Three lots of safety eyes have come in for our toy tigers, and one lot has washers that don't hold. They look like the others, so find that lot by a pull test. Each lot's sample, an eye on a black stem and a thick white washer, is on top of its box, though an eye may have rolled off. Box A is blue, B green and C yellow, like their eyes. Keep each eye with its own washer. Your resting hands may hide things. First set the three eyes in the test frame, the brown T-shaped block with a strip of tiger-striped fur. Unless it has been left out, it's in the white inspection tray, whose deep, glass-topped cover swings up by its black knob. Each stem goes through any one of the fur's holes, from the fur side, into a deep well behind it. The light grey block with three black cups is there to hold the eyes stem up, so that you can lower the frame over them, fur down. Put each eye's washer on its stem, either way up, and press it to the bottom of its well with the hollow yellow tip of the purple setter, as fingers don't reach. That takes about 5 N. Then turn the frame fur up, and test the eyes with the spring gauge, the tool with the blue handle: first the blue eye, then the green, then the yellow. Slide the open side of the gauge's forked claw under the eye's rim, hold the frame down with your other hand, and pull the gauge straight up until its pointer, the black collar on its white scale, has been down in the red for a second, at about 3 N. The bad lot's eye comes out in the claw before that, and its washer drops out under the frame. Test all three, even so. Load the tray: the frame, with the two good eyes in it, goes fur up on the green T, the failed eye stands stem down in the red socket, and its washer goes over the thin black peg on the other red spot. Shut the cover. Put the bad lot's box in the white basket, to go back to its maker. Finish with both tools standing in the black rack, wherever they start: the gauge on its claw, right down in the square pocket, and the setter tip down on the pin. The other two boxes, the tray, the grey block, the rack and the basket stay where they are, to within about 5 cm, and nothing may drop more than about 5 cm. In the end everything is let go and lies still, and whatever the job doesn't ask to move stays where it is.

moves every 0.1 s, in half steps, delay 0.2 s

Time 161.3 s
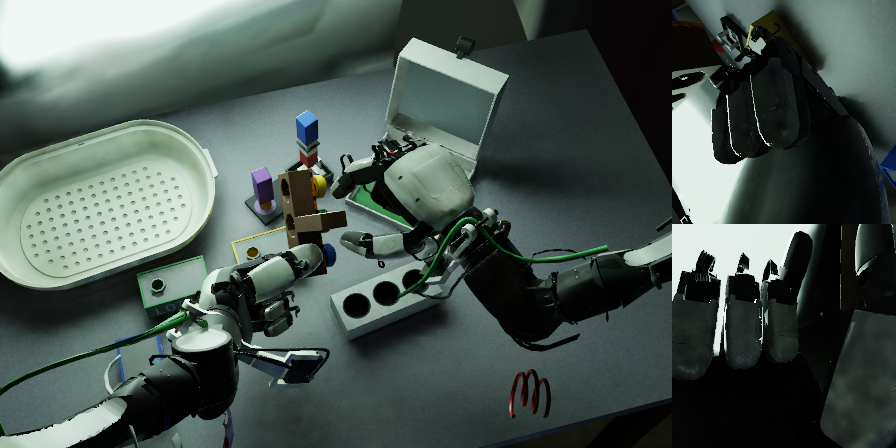C560 R500707372403523492519549415037 L489721365550484585461584538037

R479496482
R481498487
R488496492
R489498494
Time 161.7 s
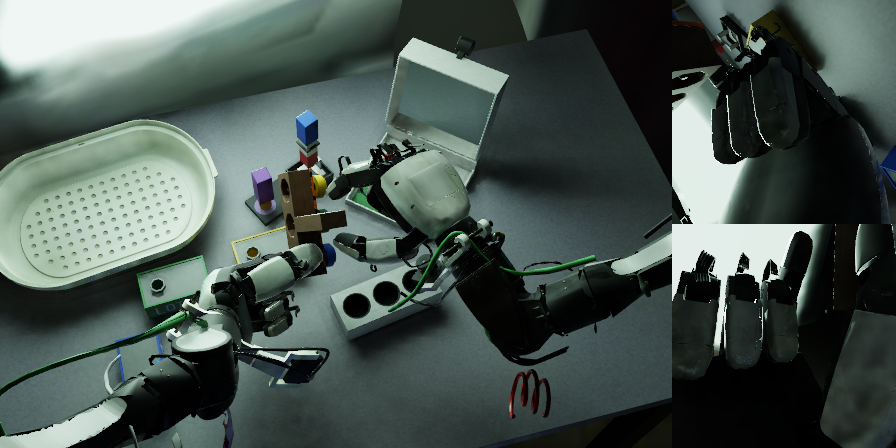C560 R497706370402521495515549414037 L489721365550484585461584538037

R487496495
R484494492
R486496491
R491498495
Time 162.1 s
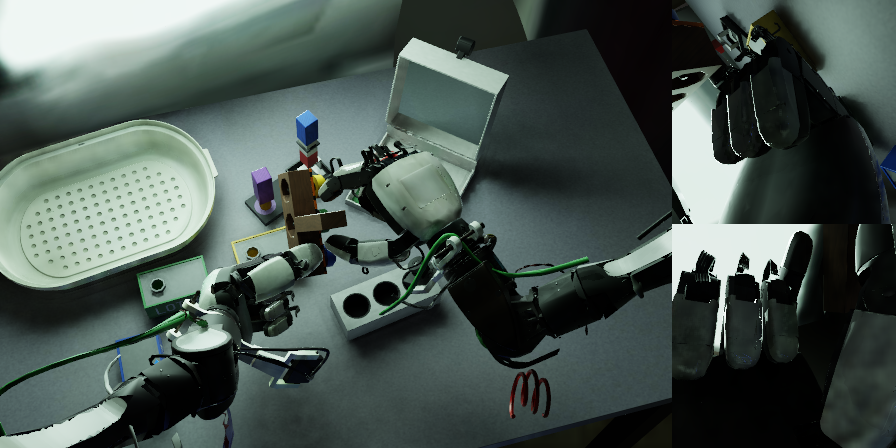C560 R495705369402521495515549414037 L489721365550484585461584538037

R497500497
hold
hold
hold
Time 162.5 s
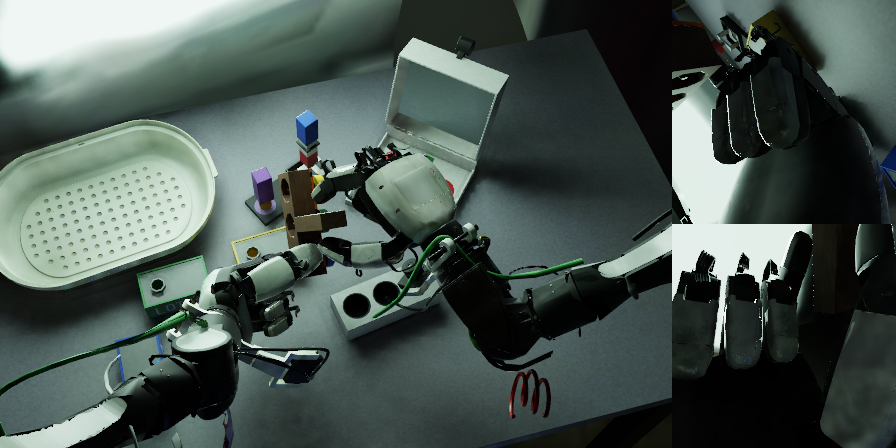C560 R494705368402520494515549414037 L489721365550484585461584538037

R500500500500500500464
R500500500500500500464
R500500500500500500478
R500500500500500500487
R500500500500500500487
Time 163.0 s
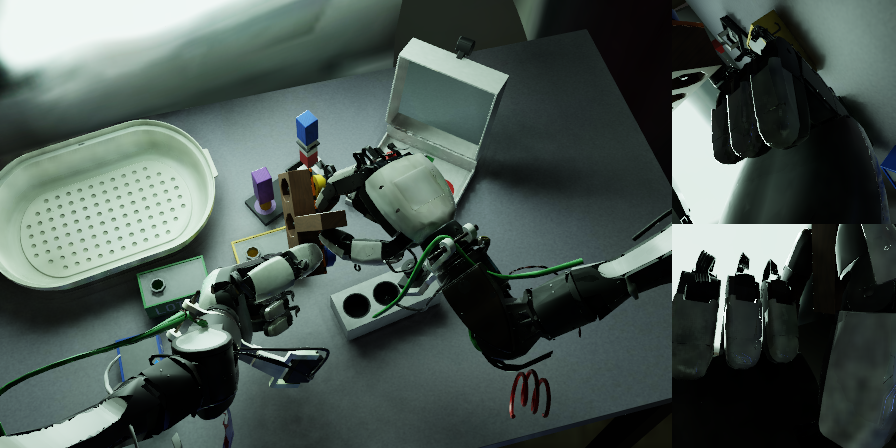C560 R494705368402520494515549414017 L489721365550484585461584538037

R500500500500500500487
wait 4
L501500498500500500521
L501500498500500500521
L498500499500500500517
L498502499500500500510
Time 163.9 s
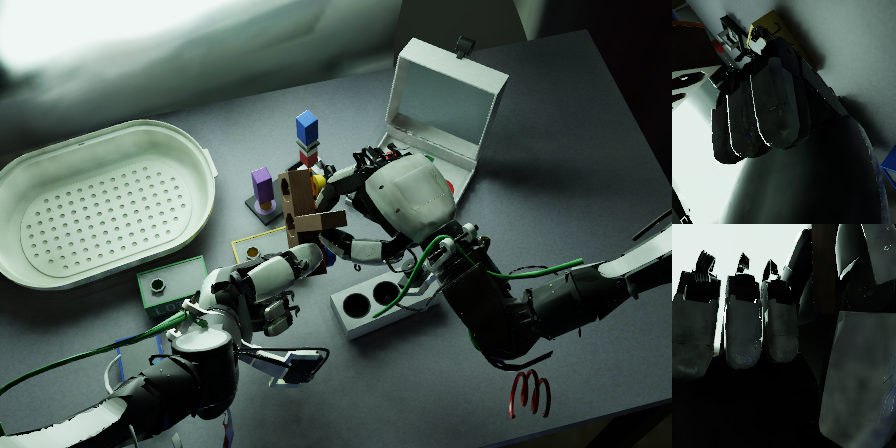C560 R494706368402521495515548414017 L489721365550484585461583539042

R500496500 L498502499500500500507
R500496500 L499502497498500499505
R500496500 L499502497498500499505
L498502499500500500505
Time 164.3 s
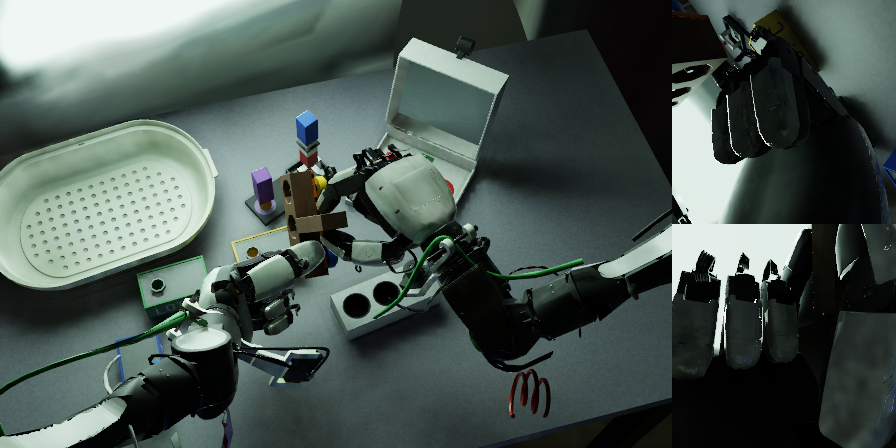C560 R494706368403522495515549414017 L489720365550484585461583539047

R517496495501500498490 L483496494500500500505
R534494489500502494490 L469492487
R557492482500502489490 L456488487501504504496
R572490481498504489490 L452488487504506508500
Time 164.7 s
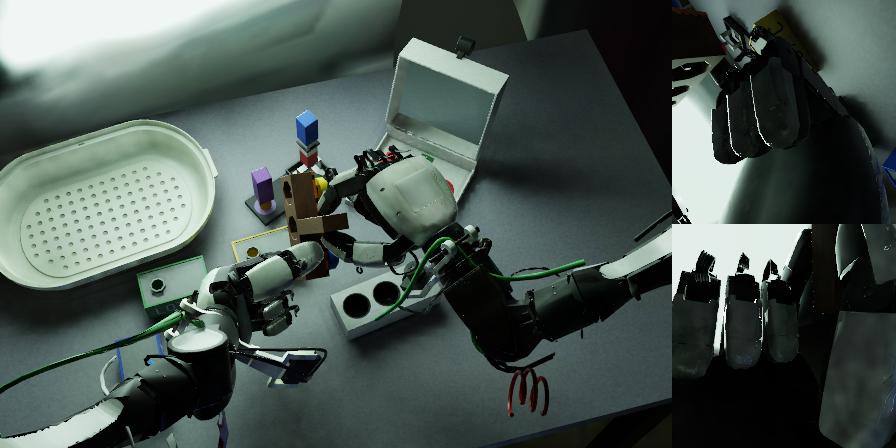C560 R496706367403523494517548414017 L487720364550483585462584539047

R566492487497504490490 L463488491505506504500
R568492488498504489490 L476494502507512511500
R572490483498504489490 L487494512509520516500
R565492483498502489490 L495494515510518514500
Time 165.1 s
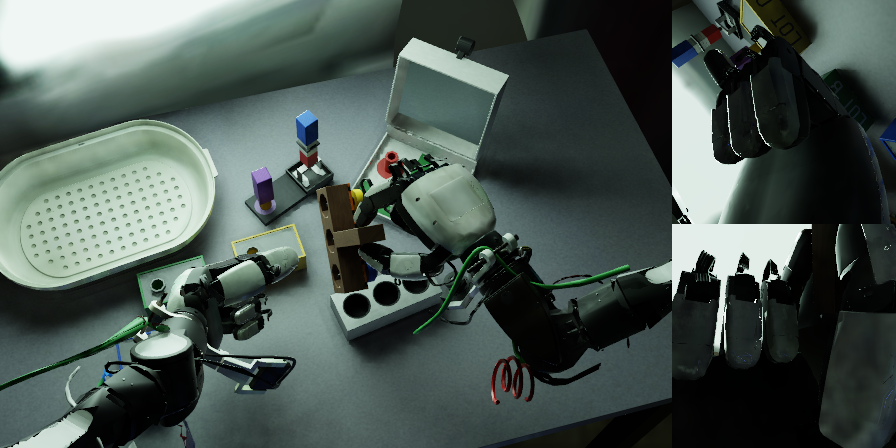C560 R507704363404529495518546413017 L481718362556484581460581544047

R538494494500502494490 L498492523512520515500
R516496502 L505494527514526520500
R504498501 L508492532516528521500
L508494531516528521500
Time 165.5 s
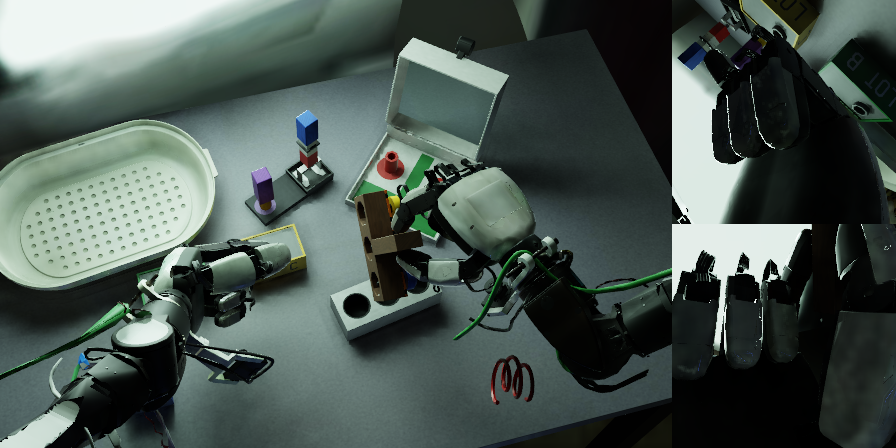C560 R516703361406534496519544412017 L479717366570486570458571556047

L507494528516528521500
L507494528515528522500
L509496529517526523500
L509494529518526521500
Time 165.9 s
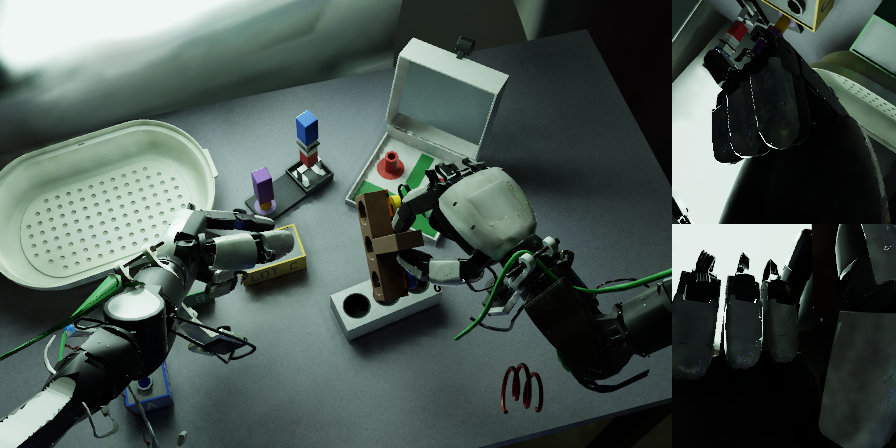C560 R515703361406534496520544412017 L480716371584492554460557571047

L510496525517528525500
L510494527517528525500
L509492529515526522500
L510496527517526525500
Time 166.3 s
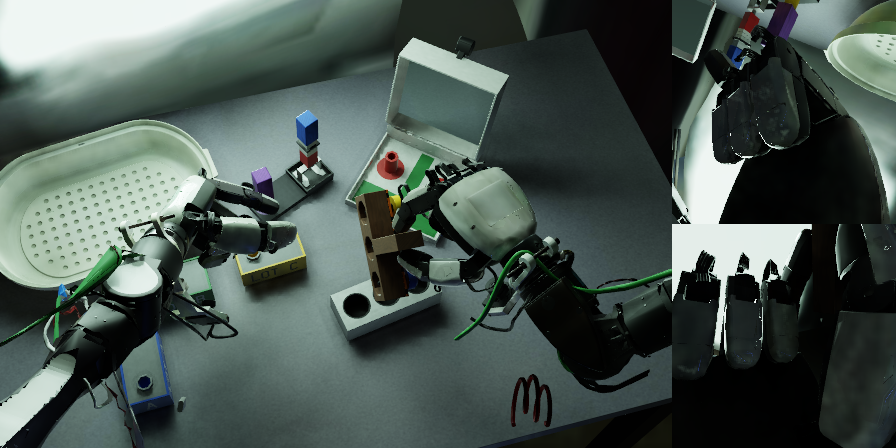C560 R516703361406534496520544412017 L481715376592501538465542584047

L512494527517524525500
L512496526516526527500
L512494527517526525500
L512494527517526525500
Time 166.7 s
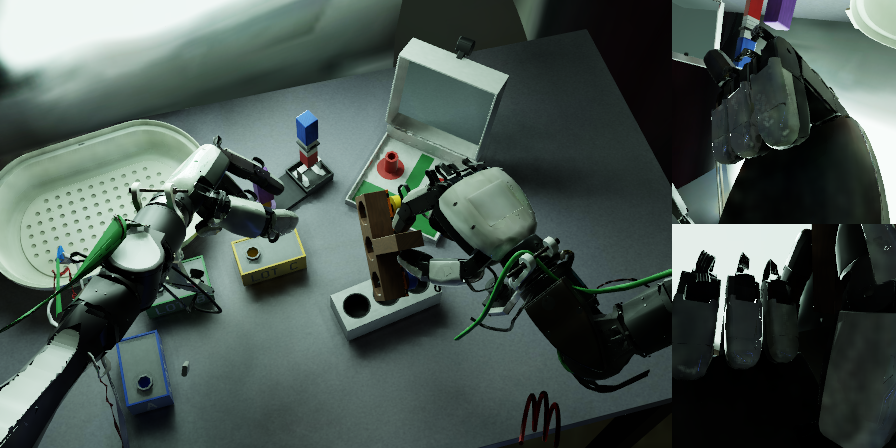C560 R516703361406534496520544412017 L482715381596516523474527593047

L510496527516526527500
L510496525516526527500
L512494526517524525495
L512492526517524523495
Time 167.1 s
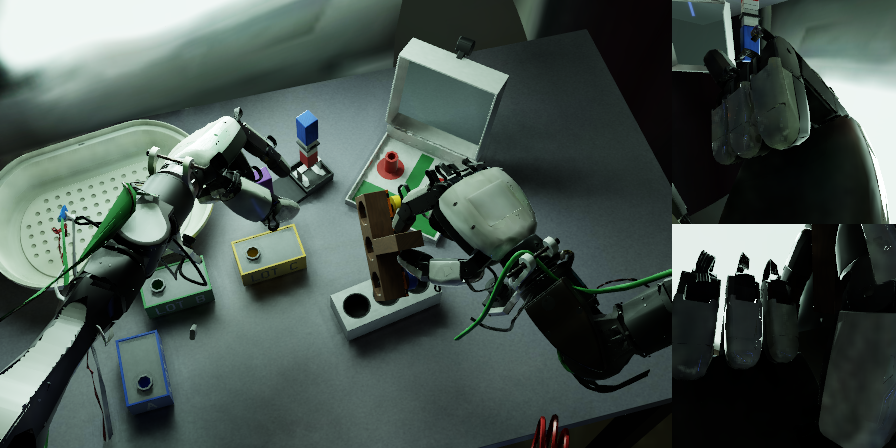C560 R516703361406534496520544412017 L482714385594533509486513598047

L514492526515524522500
L516490527514522520500
L516492527515524524500
L515494524516524527500
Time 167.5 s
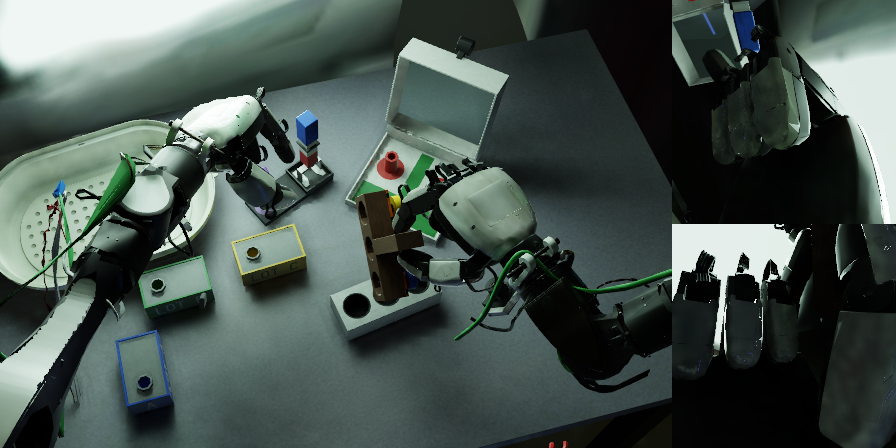C560 R516703361406534496520544412017 L483713390587549499501501600044

L512494526516524527500
L513494524514524526500
L512494526516524527500
L512494526515524529500
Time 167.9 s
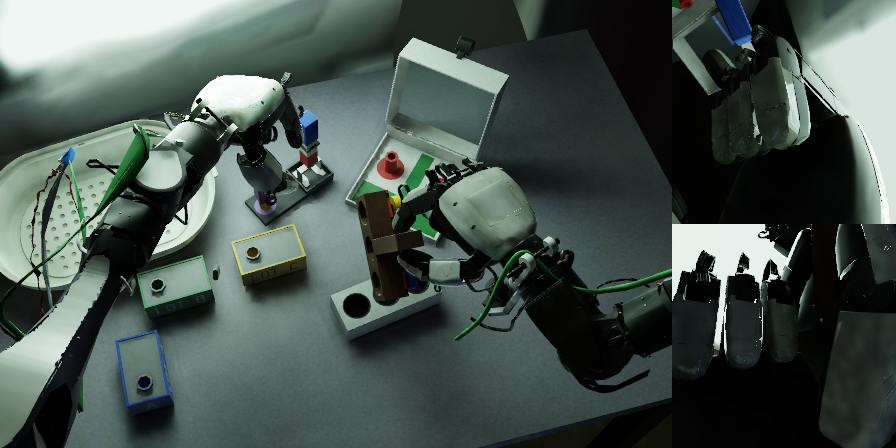C560 R516703361406534496520544412017 L484712395575565492517492598044

L515494524514524526500
L515494524515524529500
L515494524513524528495
L515494524513524528495
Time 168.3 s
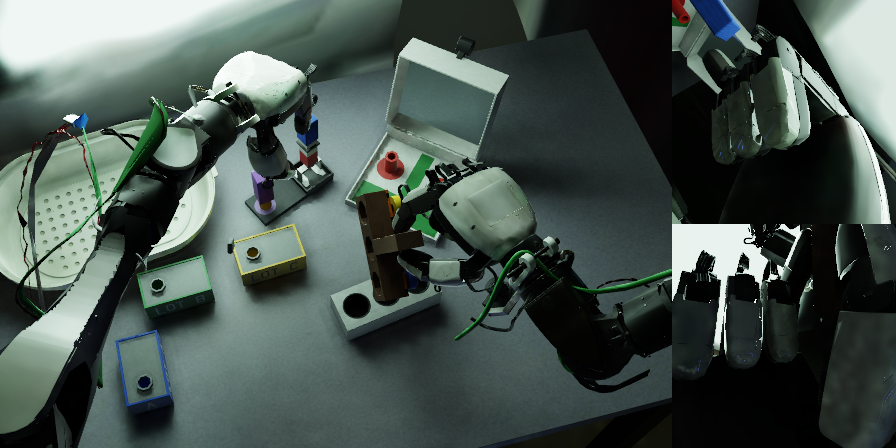C560 R516703361406534496520544412017 L485711399559580489535487593044

L514494526513524528500
L513494524513524528500
L513494524513524528500
L515494524513524528500
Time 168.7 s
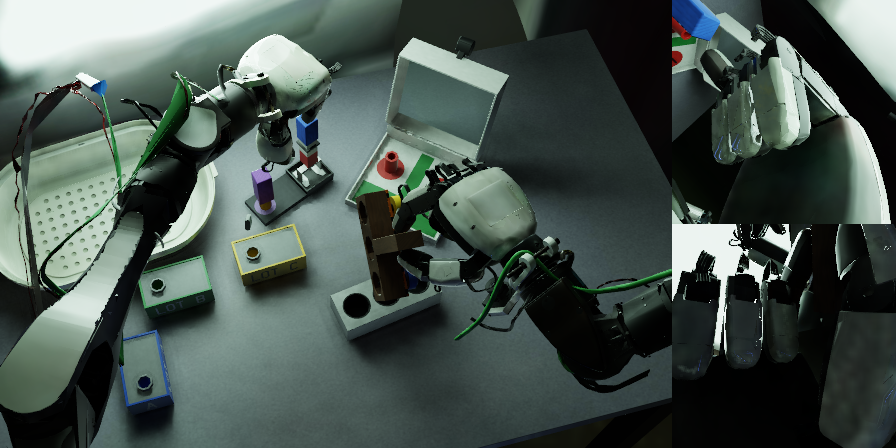C560 R516703361406534496520544412017 L486710404539591490551487585040

L515494524513524528500
L515494524513524528500
L513496524513524530500
L513496524510522527500
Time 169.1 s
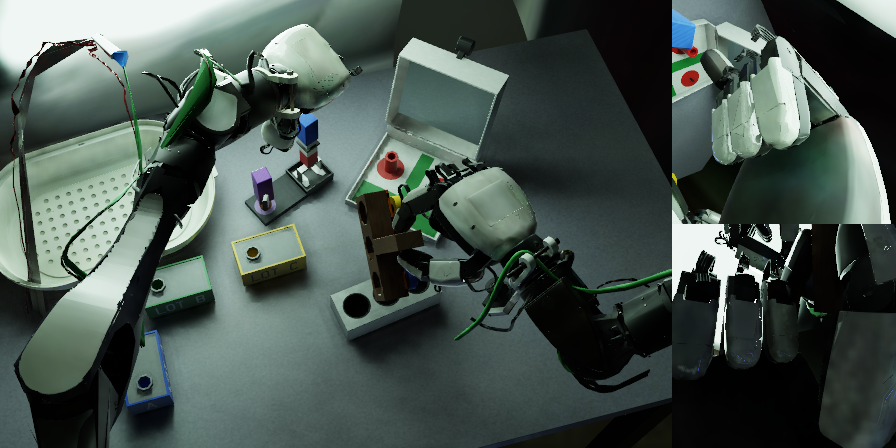C560 R516703361406534496520544412017 L487709409519598495566491574040

L512498515507514517500
L511504510503508510500
L506510506504506508500
L504514506504506506500
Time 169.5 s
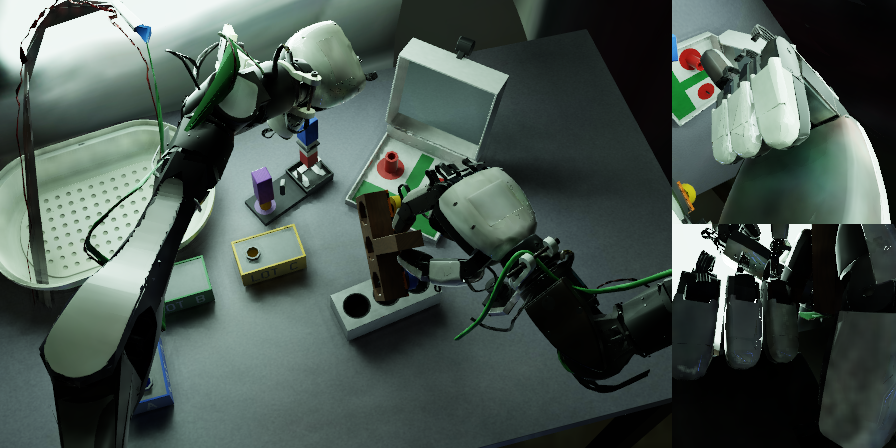C560 R516703361406534496520544412017 L488709412505600499574497567040

L505518504502506505500
L506516502501504504500
L506508502
L506504500
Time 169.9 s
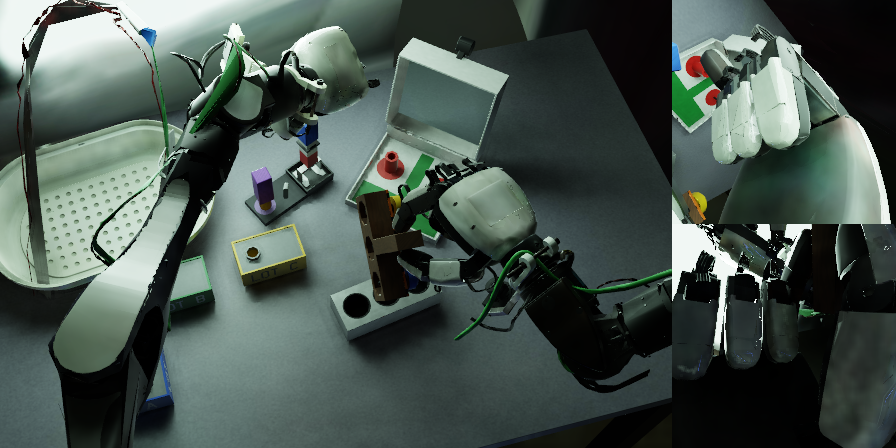C560 R516703361406534496520544412017 L488711413501600501577499564040

hold
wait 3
L502508501
L502516501
L503526499
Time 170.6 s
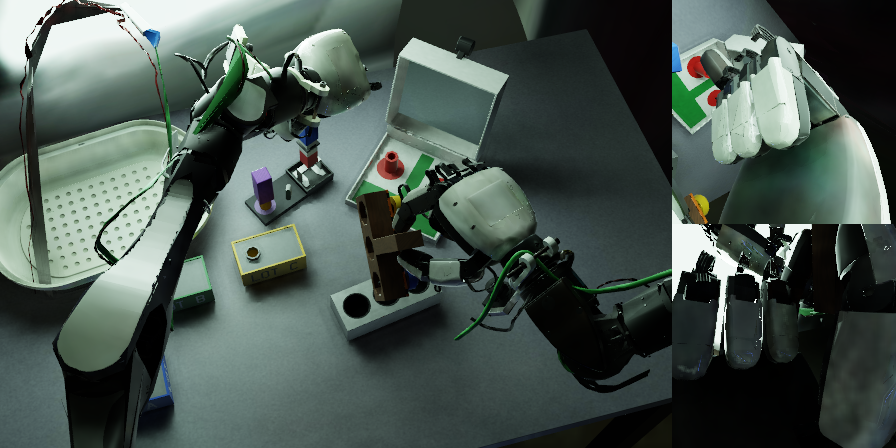C560 R516703361406534496520544412017 L488712413500600501577499564040

L503526499
L502524501
L500514500
L502510501
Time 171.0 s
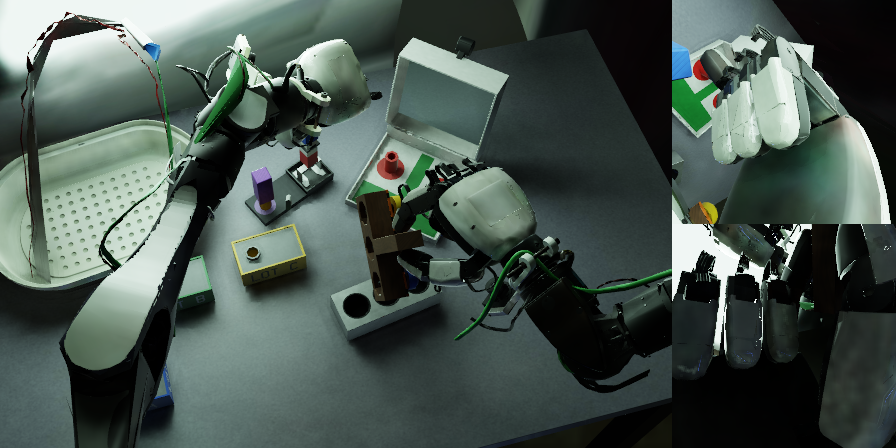C560 R516703361406534496520544412017 L489717413500600501577500563040

L502510501
L502514501
L500516500
L500516500
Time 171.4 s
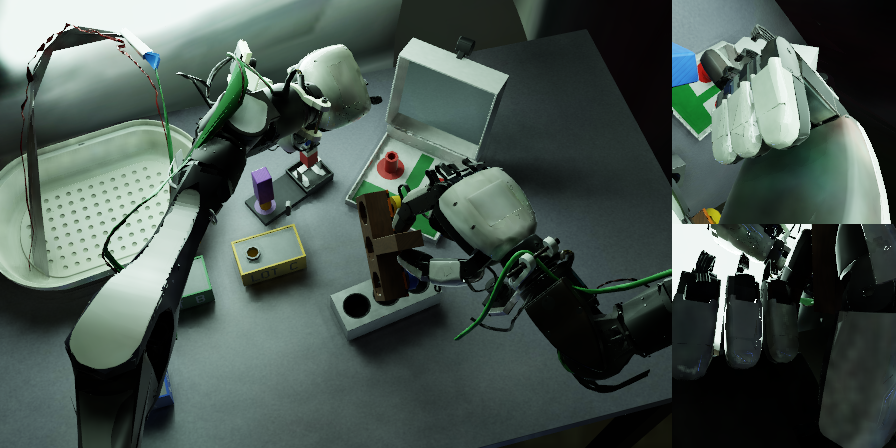C560 R516703361406534496520544412017 L489719413500600501577500563040

L500508500
hold
hold
hold
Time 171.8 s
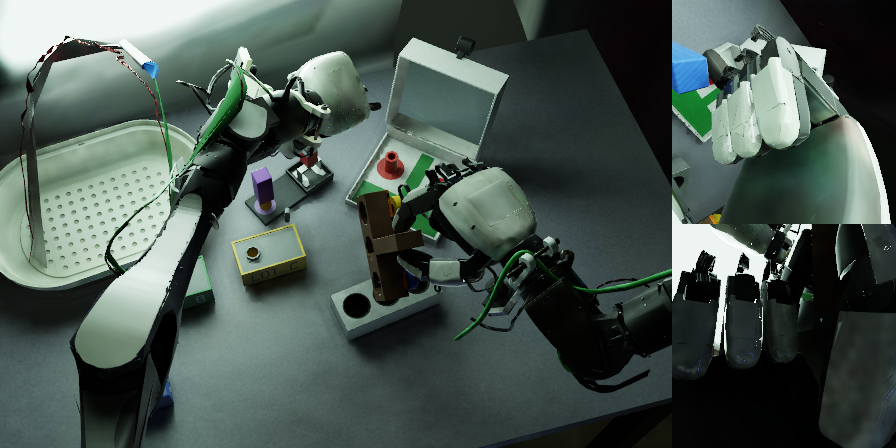C560 R516703361406534496520544412017 L489721413500600501577500563040

L502498501500498500469
L502500501500498500469
L499500502499500502478
L500500500500500500489
